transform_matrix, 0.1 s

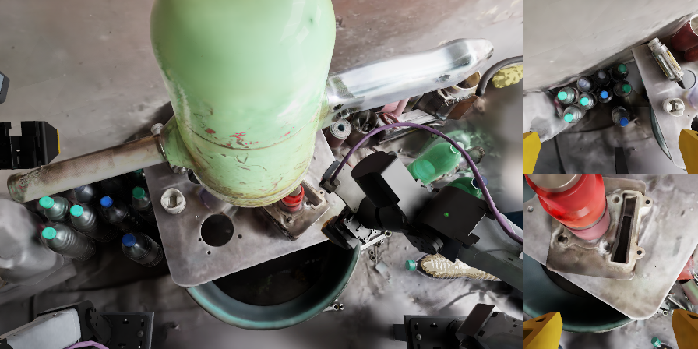R 222 -113 136, 29 38 -88, 79 -62 -1, 72. L 275 406 308, 47 -1 -88, 1 -100 1, 93. Camera 28 34 824, 36 0 -93, 1 -100 0
right matrix: 0.545 0.787 0.290 0.222 0.688 -0.617 0.381 -0.113 0.479 -0.008 -0.878 0.136; gripper: 0.072
left matrix: 0.880 0.014 0.475 0.275 0.019 -1.000 -0.006 0.406 0.475 0.015 -0.880 0.308; gripper: 0.093

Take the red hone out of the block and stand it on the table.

right matrix: 0.519 0.799 0.305 0.227 0.686 -0.602 0.409 -0.093 0.510 -0.003 -0.860 0.140
